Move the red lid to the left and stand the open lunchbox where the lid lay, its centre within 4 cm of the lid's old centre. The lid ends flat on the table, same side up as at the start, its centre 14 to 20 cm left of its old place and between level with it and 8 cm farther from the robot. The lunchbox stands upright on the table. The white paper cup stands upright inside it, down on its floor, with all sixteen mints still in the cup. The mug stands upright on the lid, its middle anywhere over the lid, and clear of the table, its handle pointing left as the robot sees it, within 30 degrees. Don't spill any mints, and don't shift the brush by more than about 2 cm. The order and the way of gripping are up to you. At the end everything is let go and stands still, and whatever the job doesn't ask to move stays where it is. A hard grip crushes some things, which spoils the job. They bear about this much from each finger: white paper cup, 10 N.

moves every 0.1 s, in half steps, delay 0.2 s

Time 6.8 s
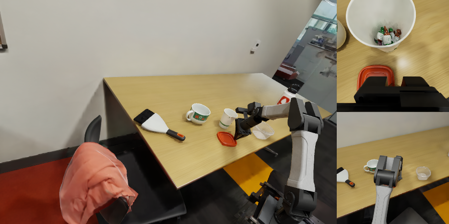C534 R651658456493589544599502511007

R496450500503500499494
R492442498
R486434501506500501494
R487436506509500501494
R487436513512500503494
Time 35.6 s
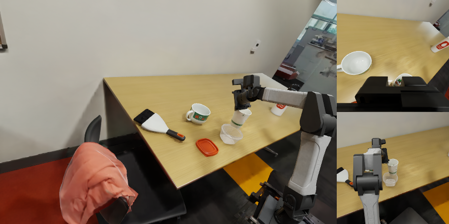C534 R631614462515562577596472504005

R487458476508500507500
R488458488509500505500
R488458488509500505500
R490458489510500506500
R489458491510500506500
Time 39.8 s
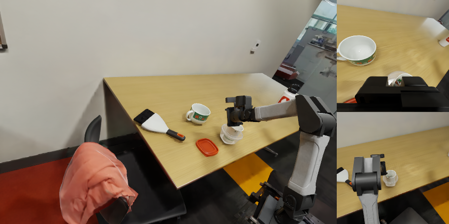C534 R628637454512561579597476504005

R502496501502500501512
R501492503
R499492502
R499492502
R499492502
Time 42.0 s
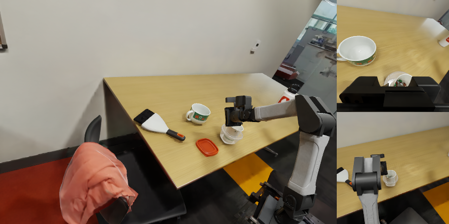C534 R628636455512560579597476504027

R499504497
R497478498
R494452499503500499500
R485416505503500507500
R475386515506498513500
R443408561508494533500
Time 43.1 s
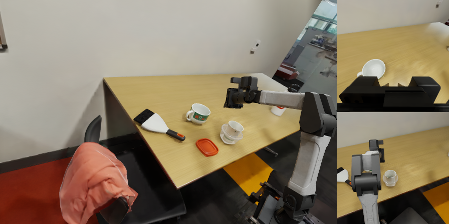C534 R617617467495557582600496509027

R473554530489496519500
R482526522495498513500
R491518515496500507500
R497522512495502504500
R501528510495502501500
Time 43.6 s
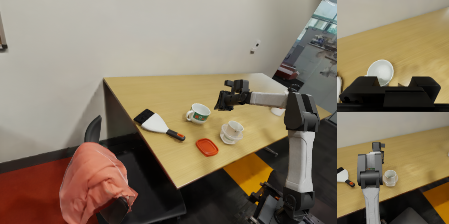C534 R611627474483561577598511514027

R501530510493502500500
R503528507495502501500
R504522505
R503510502
hold
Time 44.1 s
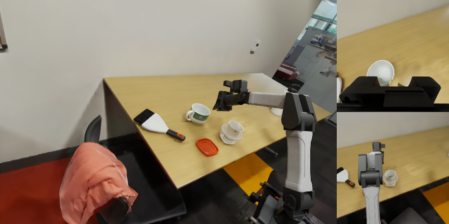C534 R611629475482563576598512513027

hold
hold
hold
hold
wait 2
R495502516501500498507
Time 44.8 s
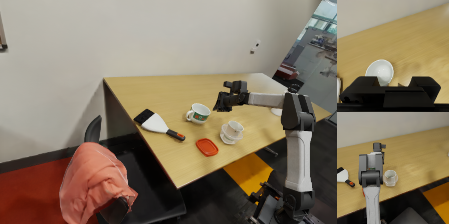C534 R612630475482563576598513512027

R492506533501500498507
R486520555
R483538564
R484558551
R488572532
R492562514
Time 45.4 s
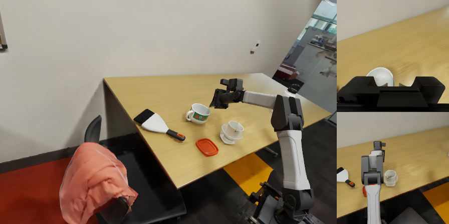C534 R609633486482561577598513513034

R494542510
R494522510
R494510515
R494504510
R495506504
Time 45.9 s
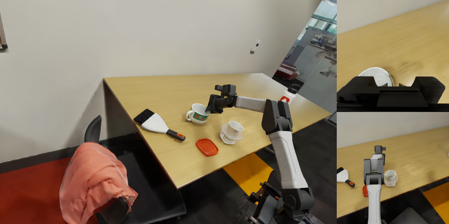C534 R608644489482563576598513512034

R497506501
hold
hold
hold
hold
hold
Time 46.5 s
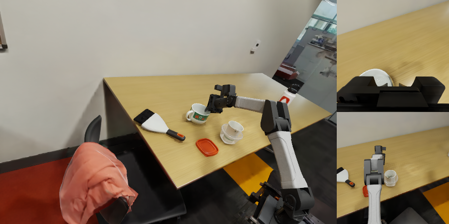C534 R608644490482562576598513512034

hold
hold
hold
R500498500500500500466
R500498500500500500466
R500498500500500500482
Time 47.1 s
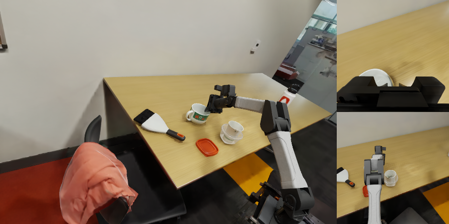C534 R608645490482563576598513512026

R501500498498500499494
R501500498500500500494
R500498500500500500494
R500488500
R500476504503500499494
R500468504
R498462503
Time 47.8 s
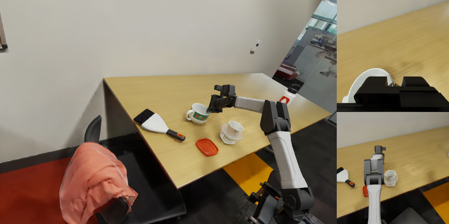C534 R608645490483563576598513512007

R497446505
R497430505505498503494
R496398502508496502494
R495366501511492504494
R497362470513486505494
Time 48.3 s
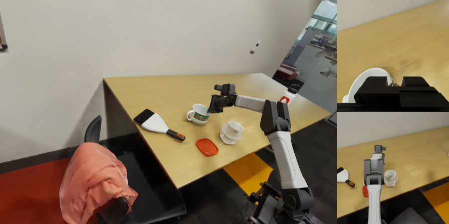C534 R609644488485566573599511511007

R496358440515478506494
R496370409515472509494
R493386398515468509494
R491406390514466511494
R492422384511466509494
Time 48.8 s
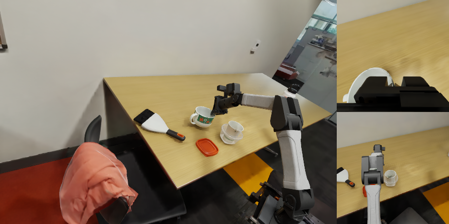C534 R611639476481570569598509518007

R494432380511466509494
R495432383511468509494
R494428392513468510494
R493428403513470513494
R491432425513474513494
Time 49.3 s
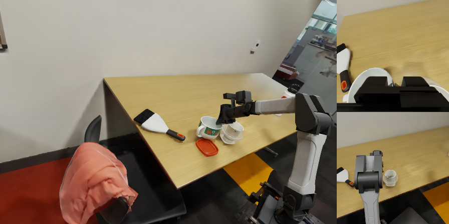C534 R613637451470572563594509534007

R492440439512480512494
R491446464512486512494
R491448480512490512494
R491448492512492512494
R491448495512494512494
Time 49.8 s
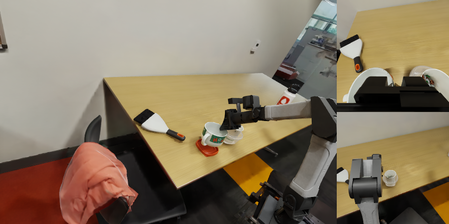C534 R613635439463572559590510543007

R491448495512494512494
R491452495511494509494
R494462499509496508494
R496480500505498503494
hold
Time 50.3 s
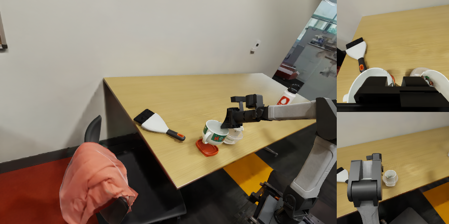C534 R612630438459567561588512546007

R502506497
R502506497
R501504498
hold
hold
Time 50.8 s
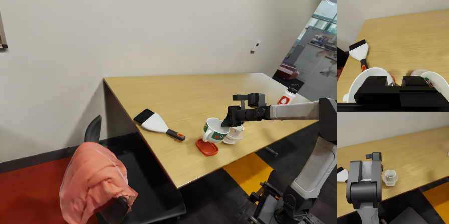C534 R612628438458566562587512547007

hold
R503516499
R504528498
R505550496
R505568496
R505572496
R505578491490502497494
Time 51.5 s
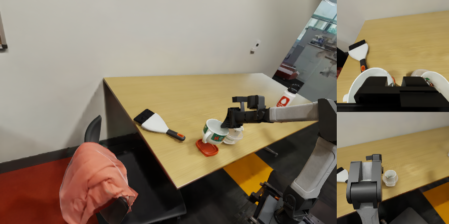C534 R612630438457564564587511547007

R505570491490502497494
R505556496492502498494
R504548498494502499494
R504548498494502499494
R505546496492502498494
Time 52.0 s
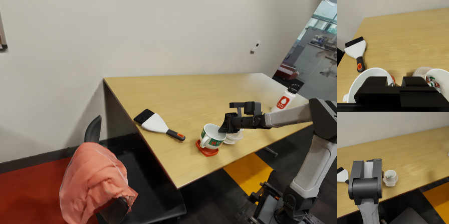C534 R612638437457564564587511547007

R506542494492502498494
R506536494492502498494
R505532496494502499494
R504532498494502499494
R505532496494502499494
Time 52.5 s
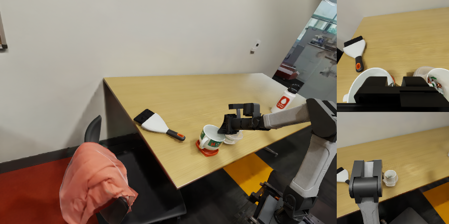C534 R612639437457564564587511547007

R505528496494502499494
R504516498
R503504502
hold
hold
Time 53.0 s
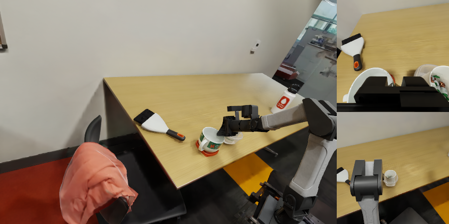C534 R612643437458566563588512547007

R500502500498500499530
R500502500498500499530
R500502500498500499525
hold
hold
hold
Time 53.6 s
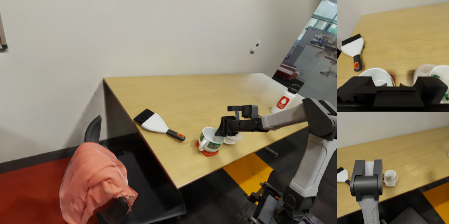C534 R612643437458565563588513546037

hold
R502478504501498498500
R503456507504498500500
R503424511509500501500
R502392515512498500500
R506366494515498502500
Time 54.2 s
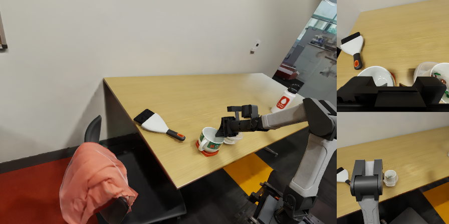C534 R613643435459569560588514545036

R515358471520498502500
R522384432517498503500
R525422399513498501500
R526472383501496498500
R524498389495496497500
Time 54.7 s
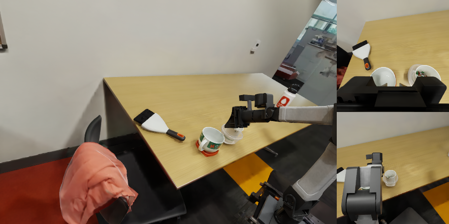C534 R616621429458564564588512545036

R519504418
R515502435
R508504458
R506506471
R504508481
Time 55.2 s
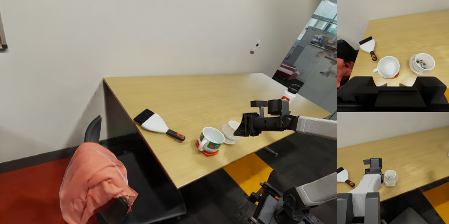C534 R620618413458565563588513545036

R504510481
R504508481
R504508481
R503506488
R501502494
hold
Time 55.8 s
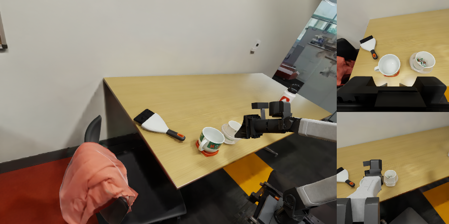C534 R620618410458565563588512546036

hold
hold
hold
hold
hold
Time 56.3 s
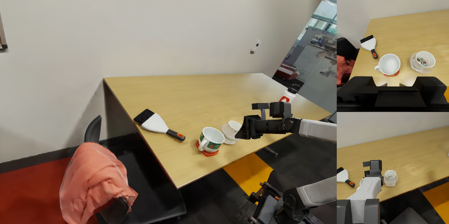C534 R620619410458565563588512547036

hold
hold
hold
hold
hold
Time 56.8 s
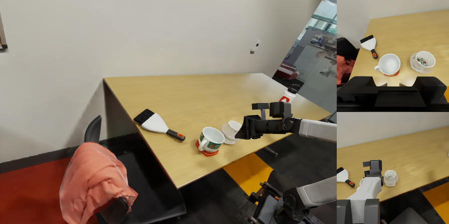C534 R620619410458565563588512547036

hold
hold
hold
hold
hold
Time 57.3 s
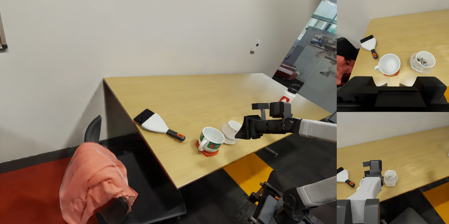C534 R620619410458565563588512547036

done
